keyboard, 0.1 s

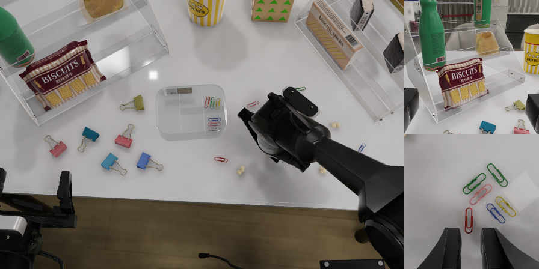R 142 807 287, 14 98 15, 71 0 -70, 14. L -277 672 183, 5 3 100, 100 6 -5, 90. Camera 850, 0 93 36, 100 0 0

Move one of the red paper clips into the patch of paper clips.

R> d1 f6 w2 x1
